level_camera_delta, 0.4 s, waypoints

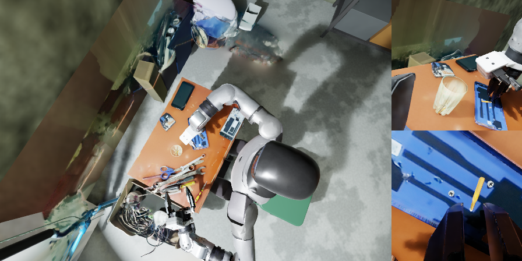R 9 901 187, 1 100 0, -70 1 72, 13. L -68 742 -76, -25 1 97, 91 -34 24, 78. Camera 933, 0 98 21, 100 0 0

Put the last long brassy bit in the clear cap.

R499518502500500501499 L500500500500500500501
